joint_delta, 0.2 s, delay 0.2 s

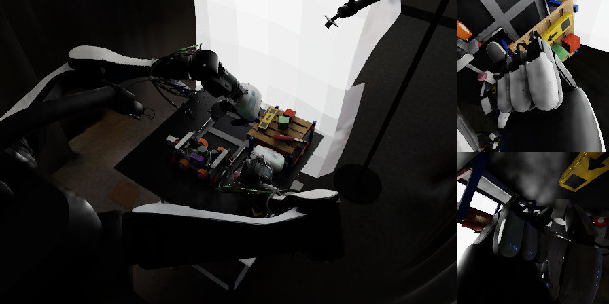R joints -44 -49 42 56 38 -91, 389 -152 45, 1 71 -70, -100 2 0, 17, tips 37 92 68, 37 50 73, 23 74 6, 39 72 -7, 54 70 -19. L joints -3 -100 84 15 54 74, 469 -26 149, -38 23 -90, 56 -71 -42, 41, tips 35 -107 75, 36 -41 78, 19 -74 13, 34 -73 -1, 49 -73 -14. Camera -164 -429 899, 55 34 -77, 53 -85 0

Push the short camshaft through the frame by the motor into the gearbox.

R511489494519509480483t500501500i500499500 L500500500500500500506t500500500i500499500l500500500
